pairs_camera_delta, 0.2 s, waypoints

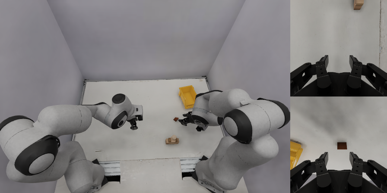R 283 163 1208, -46 10 88, -67 62 -42, 50. L -62 182 1073, 22 52 82, 4 84 -54, 50. Camera 1168, 1 -55 -84

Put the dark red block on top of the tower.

R: position x=-14 y=+10 z=+15 rotation rx=+0.5 ry=-0.4 rz=+0.4 | L: position x=+0 y=+0 z=-1 rotation rx=+0.5 ry=+0.5 rz=+0.4 grip=+1
